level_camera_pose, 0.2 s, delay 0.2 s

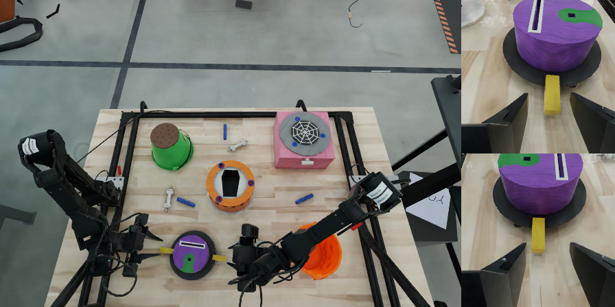R -15 859 52, -77 64 8, 9 -1 100, 39. L -256 870 79, 81 59 -7, -5 -5 -100, 39. Camera 919, -2 90 44, 100 2 0
R496715263423564508509499600039 L436717270581559493495495400039

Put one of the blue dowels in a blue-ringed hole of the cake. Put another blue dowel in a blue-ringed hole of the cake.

R501712266428570505505498600040 L436717271580560497503490401040
